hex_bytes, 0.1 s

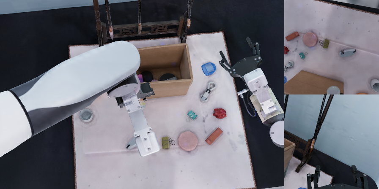R 254 853 445, -35 3 94, 86 -38 33, 69. L -13 840 298, 14 98 12, -93 17 -34, 27. Camera 999, 0 94 35, 100 0 0

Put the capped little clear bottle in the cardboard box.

8008008008008008000007AE74D7EA85280A83BFFF
